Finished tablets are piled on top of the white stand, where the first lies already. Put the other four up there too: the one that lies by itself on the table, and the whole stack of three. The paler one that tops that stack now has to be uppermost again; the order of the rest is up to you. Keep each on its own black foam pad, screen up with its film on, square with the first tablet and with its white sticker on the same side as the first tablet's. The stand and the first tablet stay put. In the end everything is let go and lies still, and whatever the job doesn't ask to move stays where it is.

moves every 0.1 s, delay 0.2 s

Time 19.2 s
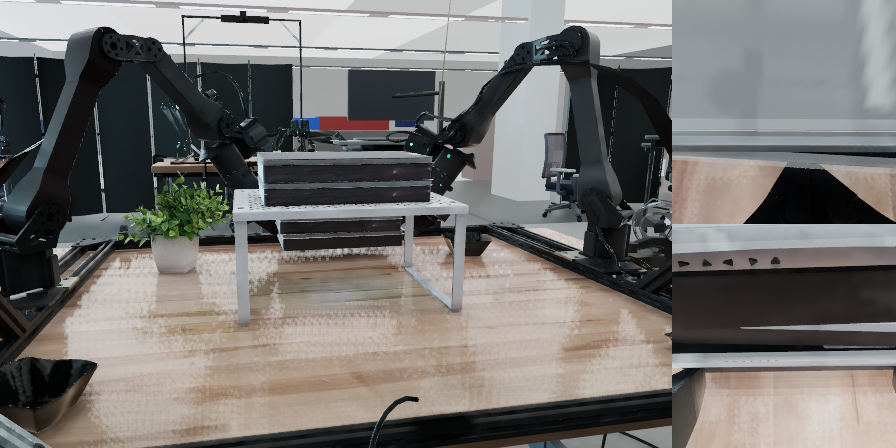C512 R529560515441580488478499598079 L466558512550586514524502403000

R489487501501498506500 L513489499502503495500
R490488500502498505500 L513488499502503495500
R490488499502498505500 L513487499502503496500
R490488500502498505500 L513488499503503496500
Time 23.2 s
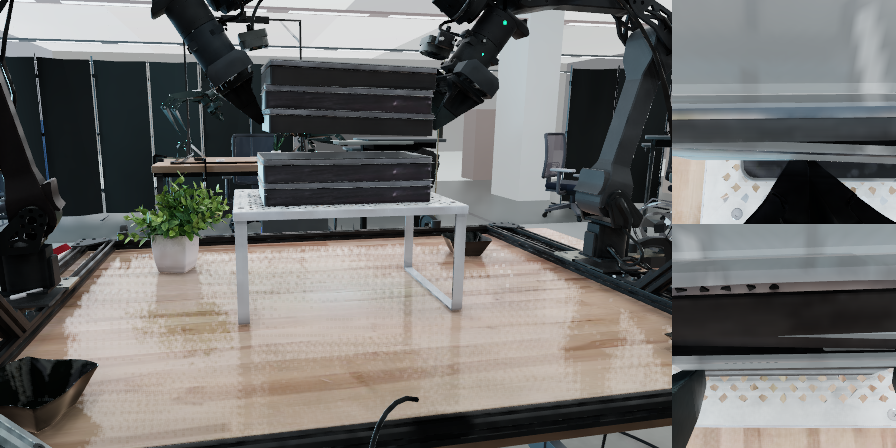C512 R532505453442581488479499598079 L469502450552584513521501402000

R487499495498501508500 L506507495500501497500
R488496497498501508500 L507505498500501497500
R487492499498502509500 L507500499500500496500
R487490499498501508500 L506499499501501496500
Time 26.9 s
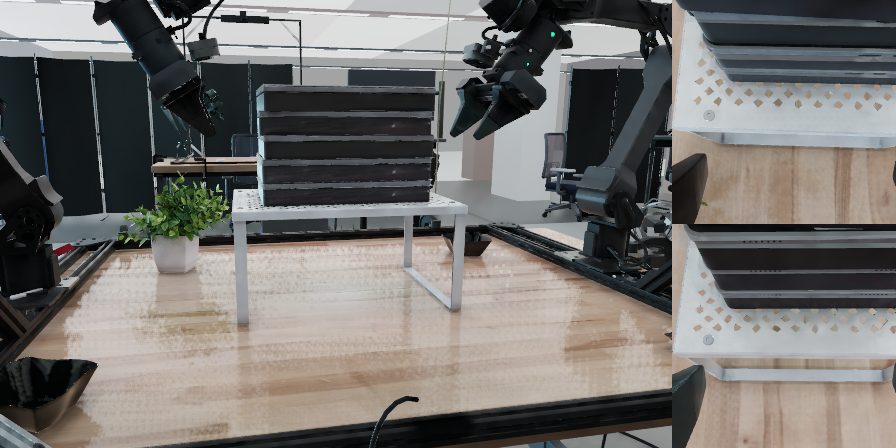C512 R547508451440579487478499598079 L452507443550586513522502402078

hold
hold
hold
hold
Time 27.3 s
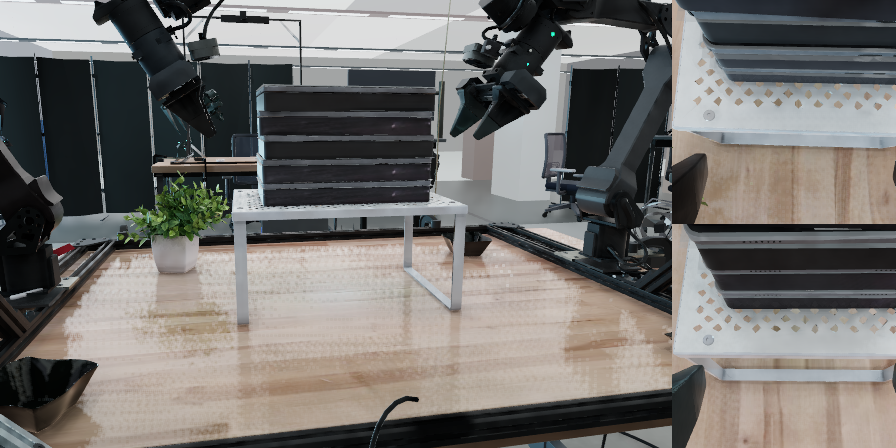C512 R547508451440579487478499598079 L452507443550586513522502402078

done
